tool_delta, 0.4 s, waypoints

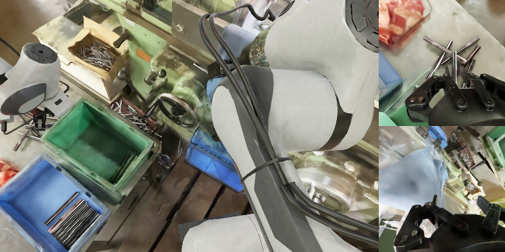R 146 447 344, -12 88 46, -97 -2 -22, 88. L -417 805 355, -37 92 -11, -25 2 97, 30. Camera 848, 10 90 42, 99 -11 0

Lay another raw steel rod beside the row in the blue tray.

L498502513500501497501
